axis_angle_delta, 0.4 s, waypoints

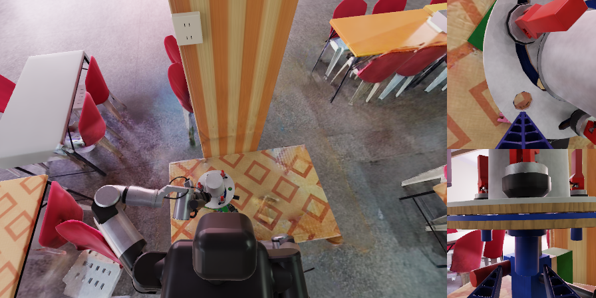R 323 9 175, 79 51 34, 55 -84 -1, 40. L 302 84 266, 30 -17 -94, 43 -86 29, 0. Camera 37 -32 1314, 48 2 -88, 0 -100 -2

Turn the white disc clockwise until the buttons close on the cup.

right position: 1.5 1.0 0.0; rotation: 0.32 -0.42 -0.85 3.6; gripper: 3.9
left position: 0.0 0.0 0.0; rotation: -0.78 0.22 0.59 0.1
